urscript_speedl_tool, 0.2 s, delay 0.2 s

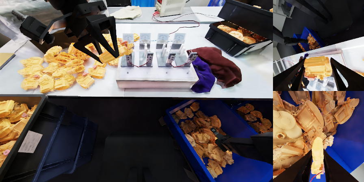R 633 751 -1, 40 91 9, 79 -39 47, 26. L -78 156 200, 45 81 -37, -75 57 34, 66. Base. Camera 935, 0 86 50, 100 0 0

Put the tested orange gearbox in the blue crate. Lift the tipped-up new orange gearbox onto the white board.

speedl(in_tool([0.001, 0.003, 0.000, -0.01, 0.00, 0.00]), a=5) # right
rq_move(102) # right
speedl(in_tool([0.000, 0.000, 0.000, 0.00, 0.00, 0.00]), a=5) # left
rq_move(132) # left
set_base([0.000, 0.000, 0.00])
